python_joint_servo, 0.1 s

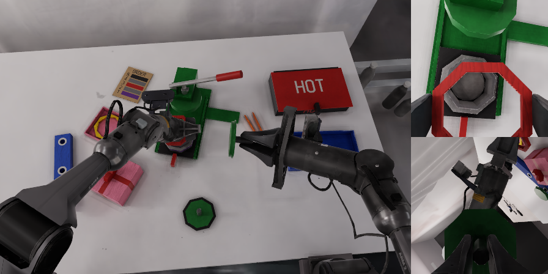R joints 6 65 -39 86 61 22, 249 -99 290, 44 87 -24, -63 11 -76, 12. L joints -38 101 -71 4 35 -33, 368 53 126, 42 -23 -88, -15 -97 18, 81. Camera -3 0 860, 42 -3 -91, -7 -100 0
right.servo_j([0.105, 1.127, -0.680, 1.498, 1.064, 0.378])
right.gripper.move(0.012)
left.servo_j([-0.661, 1.756, -1.242, 0.070, 0.611, -0.579])
left.gripper.move(0.081)

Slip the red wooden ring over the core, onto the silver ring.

right.gripper.move(0.000)
left.servo_j([-0.684, 1.805, -1.234, 0.192, 0.538, -0.608])
left.gripper.move(0.070)
